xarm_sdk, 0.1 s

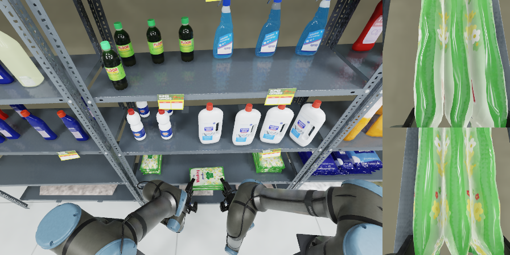R 475 -90 41, 86 51 -1, 1 1 100, 88. L 461 88 40, 94 -35 -1, -1 0 -100, 88. Camera -112 -3 1227, 67 10 -74, 9 -99 -5
right.set_servo_cartesian([474.8, -89.6, 40.7, 90.5, 0.1, 120.7])
right.set_gripper_position(850)
left.set_servo_cartesian([461.5, 88.2, 40.3, -90.7, -0.2, -110.5])
left.set_gripper_position(850)

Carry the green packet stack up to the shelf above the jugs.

right.set_servo_cartesian([473.6, -86.9, 40.7, 90.5, 0.2, 120.7])
left.set_servo_cartesian([460.8, 85.3, 40.3, -90.8, -0.2, -110.5])
